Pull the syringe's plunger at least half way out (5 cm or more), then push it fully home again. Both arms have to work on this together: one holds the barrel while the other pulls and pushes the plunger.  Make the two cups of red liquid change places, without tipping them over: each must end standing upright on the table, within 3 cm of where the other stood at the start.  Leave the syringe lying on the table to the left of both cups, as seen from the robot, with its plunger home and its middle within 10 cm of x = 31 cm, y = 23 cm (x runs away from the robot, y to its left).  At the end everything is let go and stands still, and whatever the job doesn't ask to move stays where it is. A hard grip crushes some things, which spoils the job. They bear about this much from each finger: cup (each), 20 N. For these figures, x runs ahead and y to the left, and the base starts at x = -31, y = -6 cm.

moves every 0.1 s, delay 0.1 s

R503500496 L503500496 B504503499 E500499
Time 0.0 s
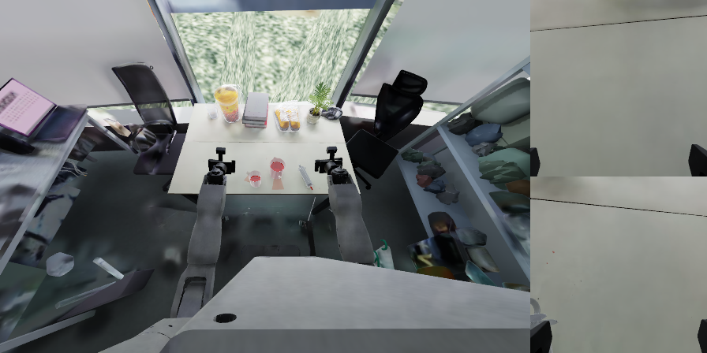C565 R586679362508561579599488500089e578650210 L444680361492562578599513500089e452650210 E500564

R507500492 L509503490 B508505500
R508501489 L510503487 B512508500
R510502487 L510506485 B515510500
R511500488 L511506485 B516511500
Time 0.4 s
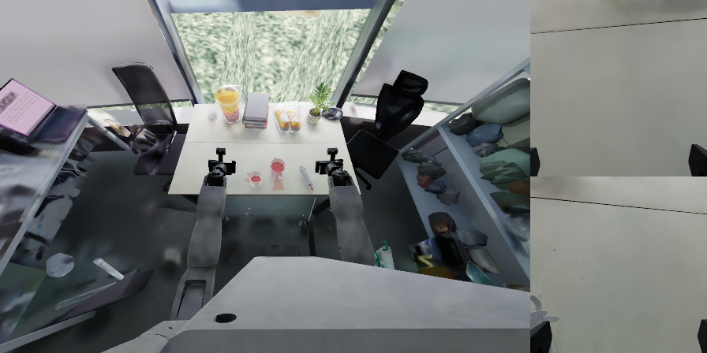C564 R586678359507561579599488500089e579649208 L445679358492562578599513500089e453649206 E500564

R511500488 L512505486 B516511500
R510500489 L513504486 B516511500
R510501488 L512505486 B516511500
R510500488 L512505486 B516511500
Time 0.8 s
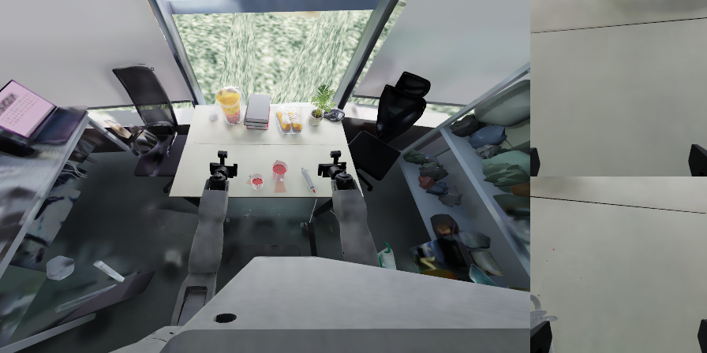C564 R585676354508561579599488499089e576646203 L444676354493561579599513500089e450646203 E500564

R510500488 L511505486 B516511500
R510500488 L512505486 B516511500
R510501489 L512505486 B516510500
R511501489 L512505485 B516510500
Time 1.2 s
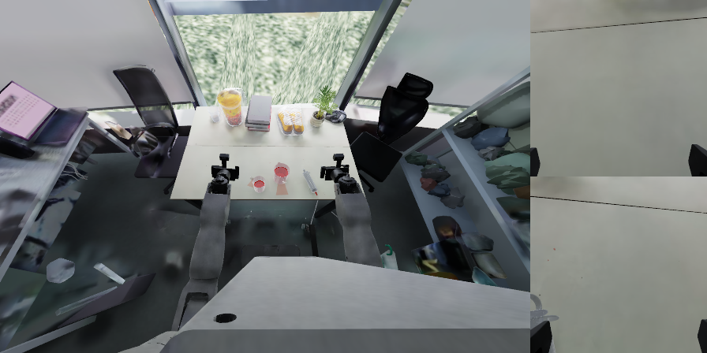C565 R595678347508561579599488499089e584647196 L453678347492562578599513500089e458648195 E500564

R510500488 L512505485 B516510500
R510500488 L512504486 B516511500
R510500488 L512504486 B516511500
R510500488 L512504486 B516511500
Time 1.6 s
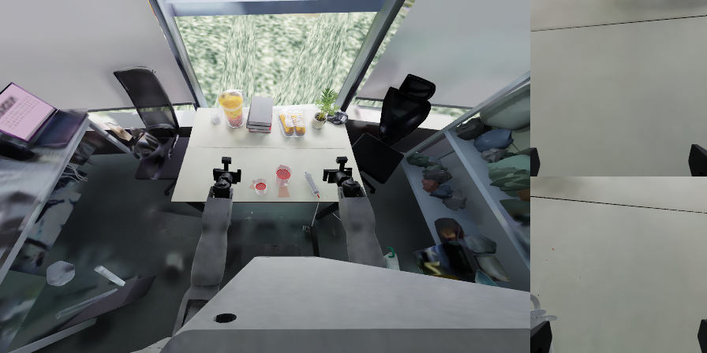C564 R595681348508561579599488500089e584650197 L454681347492562578599513500089e458650195 E500564

R510500488 L511504486 B516511500
R510500489 L512504486 B516511500
R509500488 L512504486 B516511500
R509500488 L512504486 B516511500
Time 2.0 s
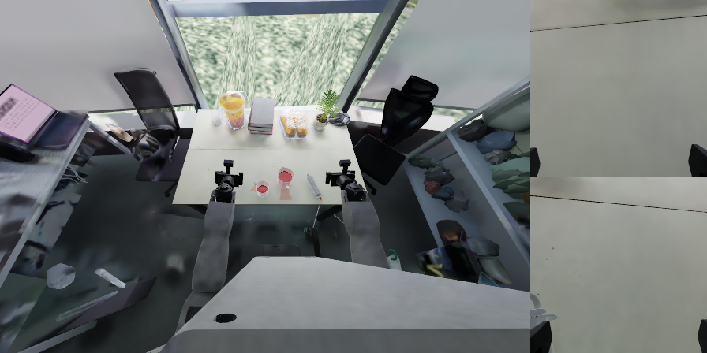C564 R600680346507561579599488500089e589648195 L459680344492562578599513501089e462649193 E500564

R510500488 L511504486 B516511500
R510501488 L511503486 B516511500
R510500489 L511503486 B516511500
R509500489 L512503486 B516511500
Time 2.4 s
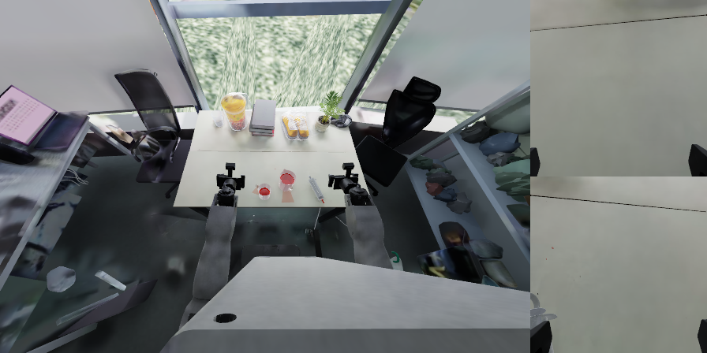C564 R601678339507561579599488500089e588645188 L459678337492562578599513500089e461646186 E500564

R509500489 L512504486 B516511500
R507499492 L509504490 B512508500
R504500496 L506504494 B508505500
R502499499 L504503497 B505503500
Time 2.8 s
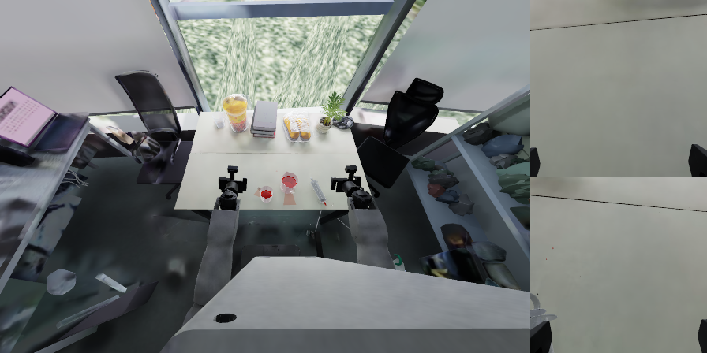C564 R600678336508561579599488500089e586644185 L459679334492562578599513500089e460645183 E500564

R502499499 L504503497
R503499499 L504502497
R502499499 L502502498
R503499500
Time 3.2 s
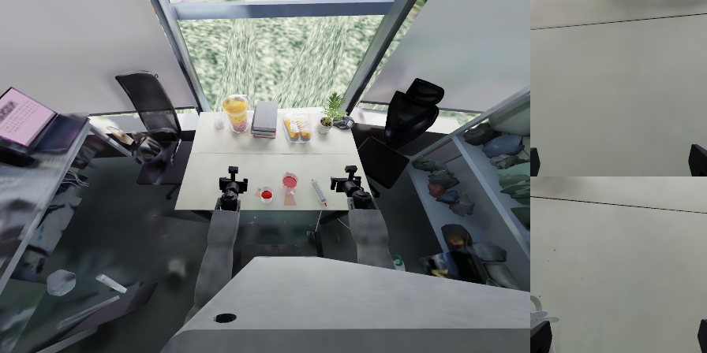C564 R601678335507561579599488500089e586644184 L460679333492562578599512500089e460645182 E500564

hold
hold
hold
hold
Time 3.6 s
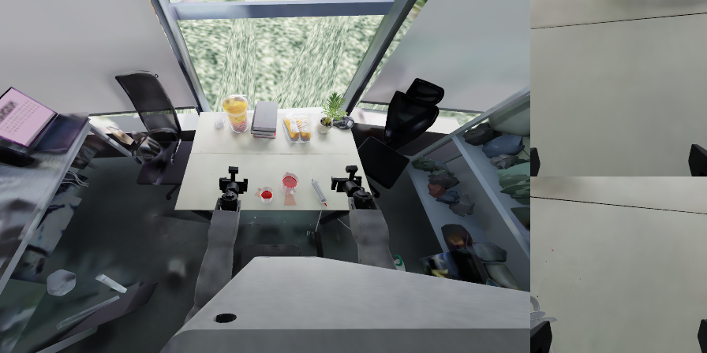C564 R601678335508561579599488500089e586644184 L460679333492562578599513500089e460645182 E500564

hold
R497504497499499500477
R495507494498497501477
R489516486497493502489
R485523480495491502500
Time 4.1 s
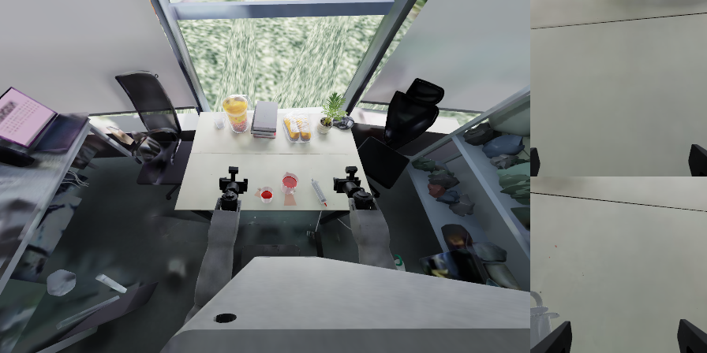C564 R600679334505562579599489503064e588644183 L460679333492562578599513500089e460645182 E500564

R481533473493488503500
R479537470492487503500
R481535470492487503500
R482532472493488503500
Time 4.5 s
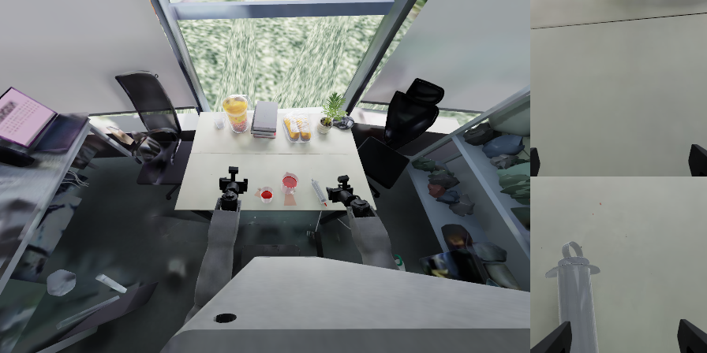C564 R590692323486569571597495523064e595640177 L460679333492562578599513500089e460645182 E500564

R486525479495491502500
R490520484495493501500
R493512490497496501500
R497505496
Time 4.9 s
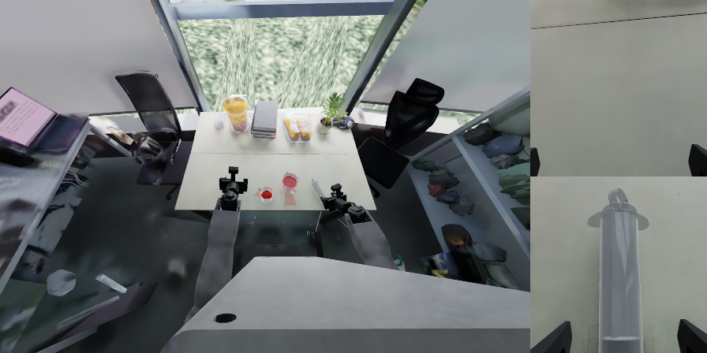C564 R586700316478573565594499533064e600638174 L460679333492562578599513500089e460645182 E500564

R498502499
hold
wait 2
R498504502500499500500
R497507505
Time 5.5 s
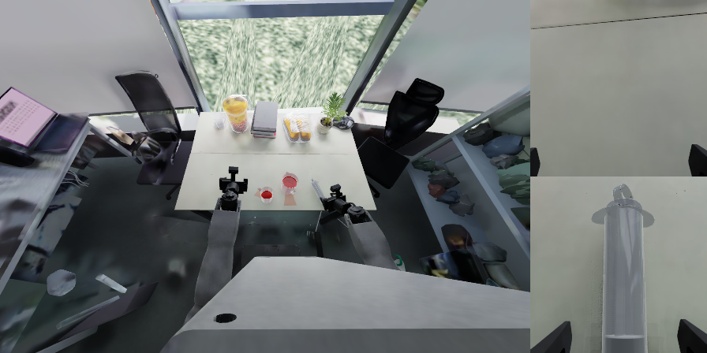C564 R586701316477573565594500534064e601638176 L460679333492562578599513500089e460645182 E500564

R495515512
R494518520
R494520521
R494519518
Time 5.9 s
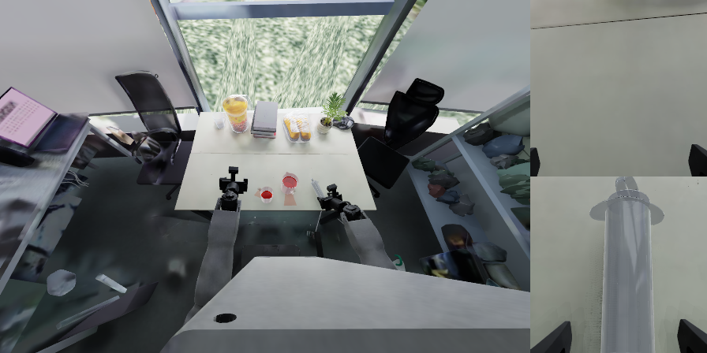C564 R584708320476573564594500535064e600639179 L460679333492562578599513500089e460645182 E500564

R495516512
R497513509
R498507505
R499504503
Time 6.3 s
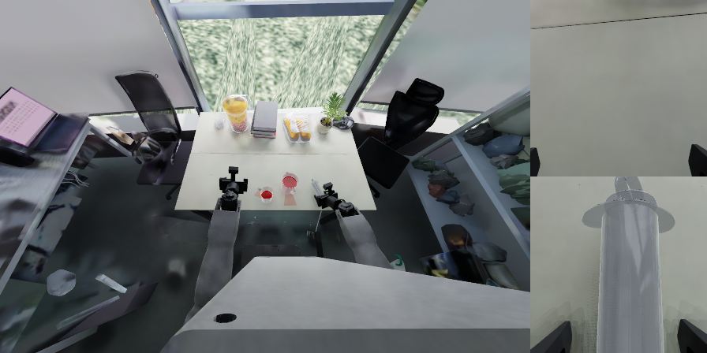C564 R582714324476573564594500535064e598642185 L460679333492562578599513500089e460645182 E500564

R499500502
R498499503
R499499502499500500460
R499499501499500500460
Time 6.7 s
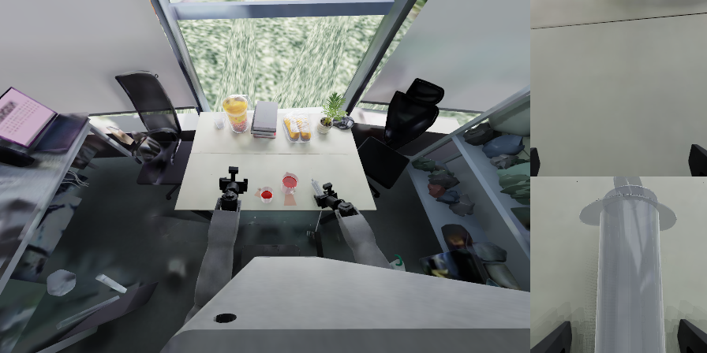C564 R582715324476573564594500535057e598642185 L460679333492562578599513500089e460645182 E500564

R499499502500500500475
R499499501500500500488
R499500500500500500488
R500500500500500500488
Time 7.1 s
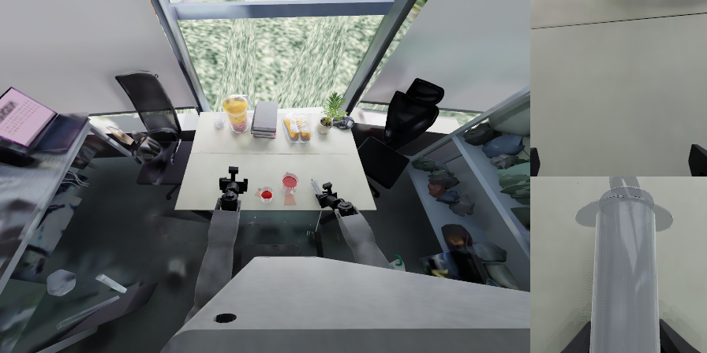C564 R582715324476573564594500535037e597642186 L460679333492562578599513500089e460645182 E500564

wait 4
R500493500
R500486500
R499469500
R500457500
